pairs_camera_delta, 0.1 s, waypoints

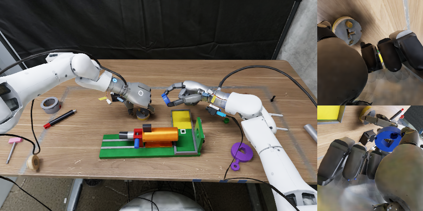R 41 -18 696, -84 51 17, 18 57 -80, 55, tips -63 -134 229, -61 -203 229, -27 -140 130, -8 -146 122, 9 -152 116. L -77 23 799, -5 30 95, 99 -13 9, 72, tips -70 131 219, -71 217 218, -28 152 127, -8 158 118, 9 162 111. Camera 642, -2 -67 -74

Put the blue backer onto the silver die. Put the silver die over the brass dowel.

R: position x=+0 y=+0 z=+1 rotation rx=+0.0 ry=+0.4 rz=-0.1 grip=-8 thumb thumb_x=+0 thumb_y=+0 thumb_z=+0 index index_x=+0 index_y=+0 index_z=+0 | L: position x=-15 y=-7 z=-51 rotation rx=-5.2 ry=+0.7 rz=-13.2 grip=+2 thumb thumb_x=+0 thumb_y=+1 thumb_z=+0 index index_x=+0 index_y=-1 index_z=+0 ring ring_x=+0 ring_y=+0 ring_z=+0
